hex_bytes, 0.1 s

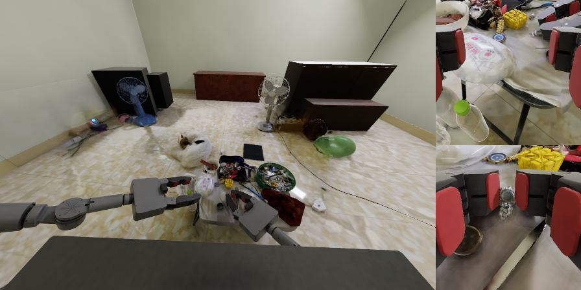R 86 751 424, -53 38 76, 83 1 56, 28. L -139 626 392, 73 50 47, 52 5 -85, 106. Base. Camera 775, 0 62 79, 100 -1 0

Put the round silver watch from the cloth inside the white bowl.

7F980F80C7FC8017F899F800800800800800800000800800800
